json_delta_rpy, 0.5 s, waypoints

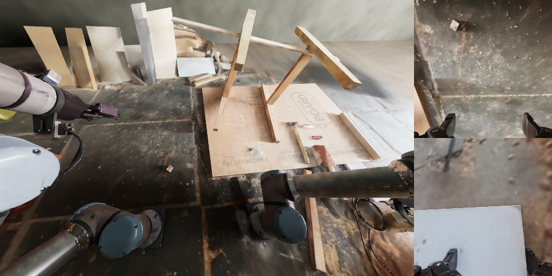R 100 -1047 17, 20 -19 -96, -98 -5 -20, 88. L 372 365 435, 46 -1 -89, -1 100 -1, 88. Camera 71 16 771, 51 -5 -86, -5 -100 3

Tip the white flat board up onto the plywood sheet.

{"right": {"position": {"x": 7.6, "y": 0.4, "z": 40.9}, "rotation": {"roll": -0.6, "pitch": 4.3, "yaw": 0.2}}}
